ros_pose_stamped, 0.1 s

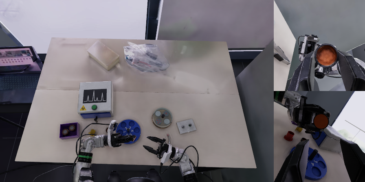R 231 -34 120, 33 93 14, 75 -35 55, 42. L 245 34 134, 7 -96 26, -32 23 92, 29. Camera 78 15 985, 43 0 -90, 2 -100 0
right_pose: {position: {x: 0.2309, y: -0.0338, z: 0.1204}, orientation: {x: -0.399, y: -0.518, z: -0.718, w: 0.238}}
right_gripper: {position: 0.0423}
left_pose: {position: {x: 0.2454, y: 0.0339, z: 0.1343}, orientation: {x: 0.602, y: -0.071, z: 0.148, w: 0.781}}
left_gripper: {position: 0.0292}

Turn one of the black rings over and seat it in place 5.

right_pose: {position: {x: 0.2360, y: -0.0487, z: 0.1091}, orientation: {x: -0.483, y: -0.499, z: -0.676, w: 0.246}}
right_gripper: {position: 0.0429}
left_pose: {position: {x: 0.2484, y: 0.0331, z: 0.1219}, orientation: {x: 0.649, y: -0.128, z: 0.183, w: 0.728}}
left_gripper: {position: 0.0000}
